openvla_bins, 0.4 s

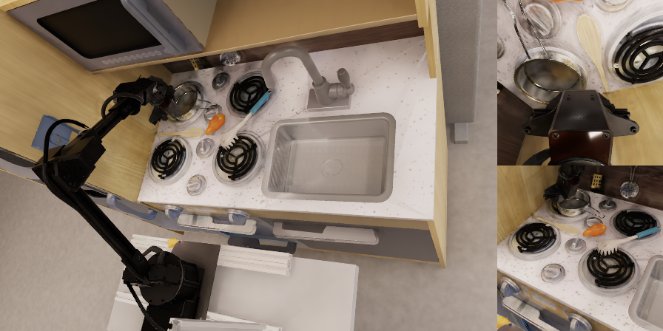R -203 -137 946, 5 16 99, -48 87 -11, 31. Camera 767, -46 -36 -81

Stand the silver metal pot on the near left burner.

133 131 137 127 130 131 145
